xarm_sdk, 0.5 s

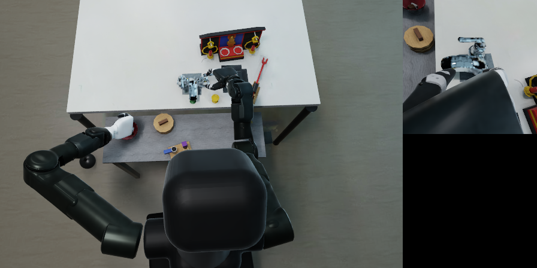R 597 -73 153, 25 68 -69, 97 -16 20, 39, tips -30 54 207, -23 108 201, -28 70 135, -50 80 129, -71 91 124. L 457 307 22, 42 11 -90, 14 -99 -5, 31, tips 12 58 214, 6 109 210, 19 64 148, 41 72 143, 64 83 142. Camera 33 -11 1188, 30 -2 -95, -6 -100 0
right.set_servo_cartesian([597.3, -73.5, 153.4, 164.1, -44.4, 91.7])
right.set_gripper_position(346)
right.move_thumb(-29.8, 54.5, 207.3)
right.move_index(-22.6, 108.0, 201.2)
right.move_middle(-28.0, 69.8, 135.4)
right.move_ring(-49.6, 79.5, 128.7)
right.move_little(-70.9, 91.3, 124.5)
left.set_servo_cartesian([457.1, 306.5, 22.3, -176.6, -25.2, 6.3])
left.set_gripper_position(274)
left.move_thumb(11.8, 57.8, 214.0)
left.move_index(6.4, 109.0, 209.5)
left.move_middle(19.1, 63.7, 148.1)
left.move_ring(41.4, 71.6, 143.5)
left.move_little(63.9, 83.1, 141.9)

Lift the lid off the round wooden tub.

right.set_servo_cartesian([564.1, -9.4, 129.6, 166.8, -37.2, 102.7])
right.set_gripper_position(391)
right.move_thumb(-30.0, 55.0, 207.2)
left.set_servo_cartesian([457.7, 306.7, 23.6, -176.5, -25.5, 6.9])
left.set_gripper_position(334)
left.move_thumb(12.0, 58.7, 213.9)
left.move_index(6.5, 108.5, 209.5)
